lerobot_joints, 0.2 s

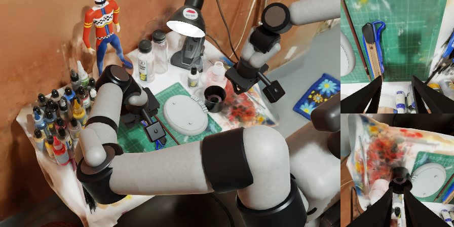R joints -74 60 -85 -112 -53 -40 -46, 352 -162 137, 14 2 -99, -13 99 0, 15. L joints -56 37 -63 -87 -56 -48 -55, 462 101 90, 14 -2 -99, 9 100 -1, 43. Camera -152 451 1105, 46 -35 -81, -60 -80 0
{"right_j1.pos": -73.6, "right_j2.pos": 60.2, "right_j3.pos": -84.6, "right_j4.pos": -111.9, "right_j5.pos": -52.9, "right_j6.pos": -40.3, "right_j7.pos": -46.2, "right_grip.pos": 17, "left_j1.pos": -56.3, "left_j2.pos": 37.2, "left_j3.pos": -63.1, "left_j4.pos": -86.9, "left_j5.pos": -56.2, "left_j6.pos": -48.1, "left_j7.pos": -55.3, "left_grip.pos": 48}

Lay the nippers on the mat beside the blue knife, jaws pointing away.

{"right_j1.pos": -73.6, "right_j2.pos": 60.2, "right_j3.pos": -84.6, "right_j4.pos": -111.9, "right_j5.pos": -52.9, "right_j6.pos": -40.3, "right_j7.pos": -46.2, "right_grip.pos": 18, "left_j1.pos": -56.9, "left_j2.pos": 39.8, "left_j3.pos": -62.7, "left_j4.pos": -87.2, "left_j5.pos": -58.2, "left_j6.pos": -51.3, "left_j7.pos": -52.4, "left_grip.pos": 49}
